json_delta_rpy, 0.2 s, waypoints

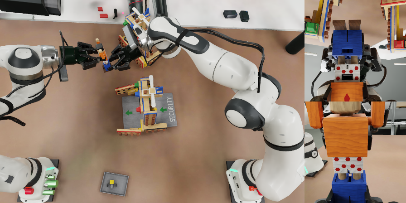R 477 171 309, -35 86 -36, 94 34 -10, 43. L 478 191 387, 29 -88 -37, 93 34 -9, 43. Camera -12 -4 1117, 35 -4 -93, 0 -100 4

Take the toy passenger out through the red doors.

{"right": {"position": {"x": -0.2, "y": 0.9, "z": -0.4}, "grip": 0.03}, "left": {"position": {"x": -0.1, "y": 0.0, "z": -0.7}, "grip": 0.03}}
